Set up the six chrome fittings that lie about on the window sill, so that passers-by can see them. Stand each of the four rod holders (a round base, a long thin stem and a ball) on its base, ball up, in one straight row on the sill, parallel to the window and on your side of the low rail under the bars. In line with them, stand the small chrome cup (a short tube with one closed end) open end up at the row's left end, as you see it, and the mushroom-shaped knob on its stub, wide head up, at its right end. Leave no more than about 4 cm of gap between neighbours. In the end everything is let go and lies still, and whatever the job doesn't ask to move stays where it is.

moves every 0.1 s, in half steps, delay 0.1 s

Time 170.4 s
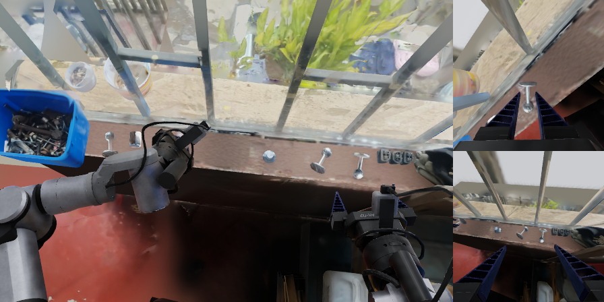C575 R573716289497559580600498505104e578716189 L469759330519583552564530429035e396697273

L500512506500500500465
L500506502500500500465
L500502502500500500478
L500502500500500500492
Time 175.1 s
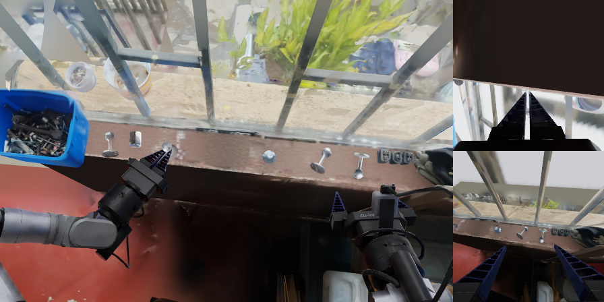C575 R573716289497559580600498505104e578716189 L460758325553535577418499557008e375690264

L500510498
L500508500
L500500500
hold
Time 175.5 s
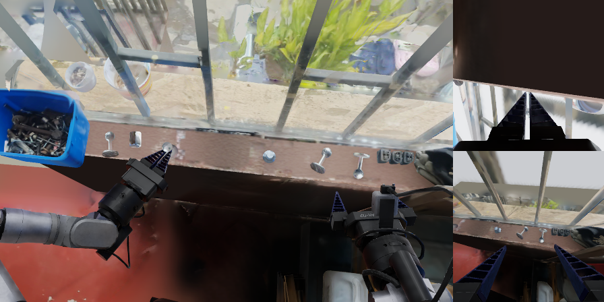C575 R573716289497559580600498505104e578716189 L460758325553534577418499557009e375691264

hold
hold
hold
L500500500502500500519
L500500500502500500519
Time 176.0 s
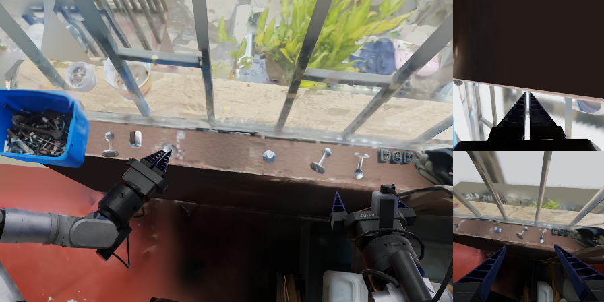C575 R573716289497559580600498505104e578716189 L460758325553534577418500557011e375691264

L500502500500500500515
hold
hold
hold
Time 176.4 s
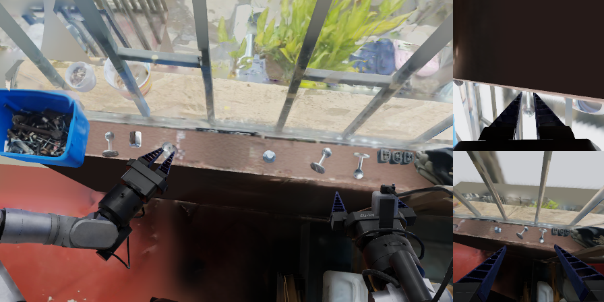C575 R573716289497559580600498505104e578716189 L460759325553534577418499557026e375690263

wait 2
L493494490
L489490481
L476484463
L469478452
L483462447492508498500
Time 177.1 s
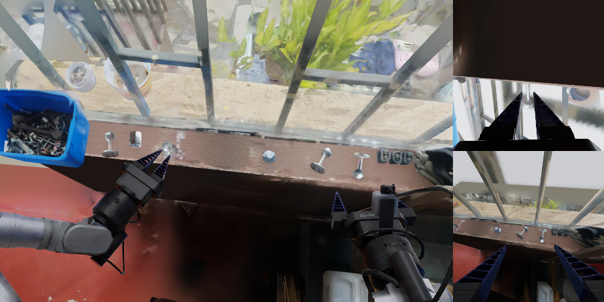C575 R573716289497559580600498505104e578716189 L455755319553534578418499557026e371686261

L505448448482516497500
L513442457470524494500
L514446465459528490500
L501452484458526495500
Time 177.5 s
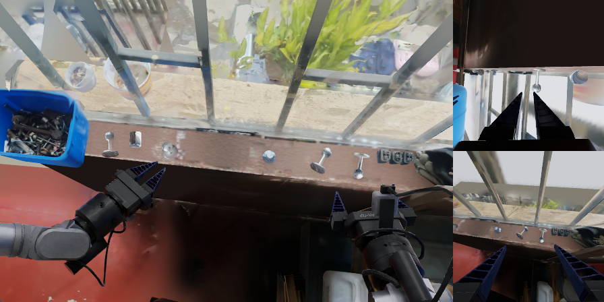C575 R573716289497559580600498505104e578716189 L457745309567549555430519569026e363670254

L496458494458524499500
L479466511457514511506
L467472522455508519506
L458478529454498529505
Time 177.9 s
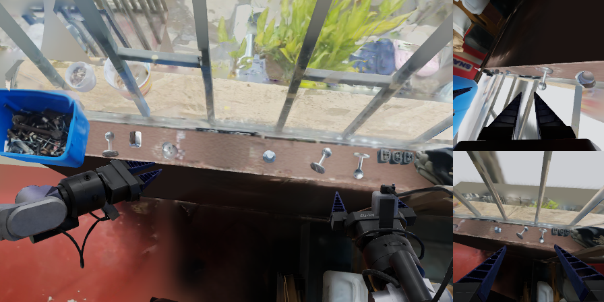C575 R573716289497559580600498505104e578716189 L454741308569566530435537567031e363659251

L449480543460486539500
L446494539467476544500e546456535
L449494543473470544500
L450504535475466544500
